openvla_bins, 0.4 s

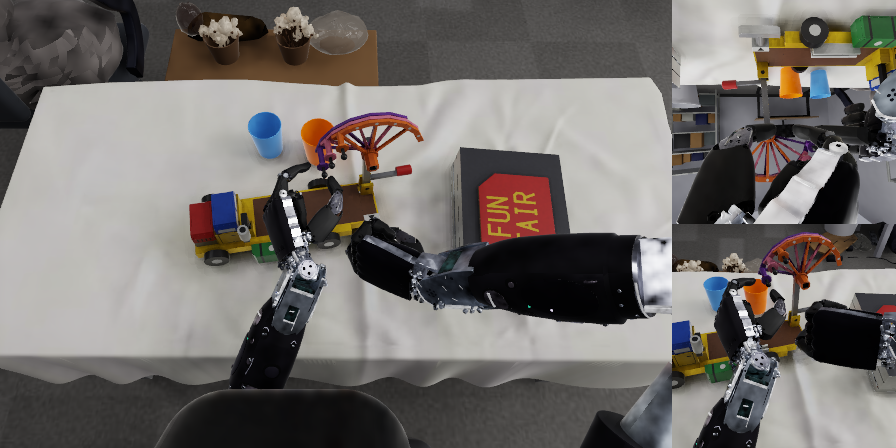R 54 14 661, -24 -55 80, -97 21 -15, 17, tips 27 22 142, 16 62 140, 2 26 75, -14 30 76, -32 34 79. L -25 -75 676, 41 -86 31, -87 -47 -16, 31, tips -16 22 141, -5 76 137, 6 33 70, 22 35 69, 39 39 69. Camera 772, 0 -42 -91

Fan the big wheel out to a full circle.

124 117 119 146 130 130 72 128 127 128 128 129 128 128 128 128 128 128 128 128 128 128 128 128 128 128 128 128 75 128 128 128 128 128 128 128 128 128 128 128 128 128 128 128
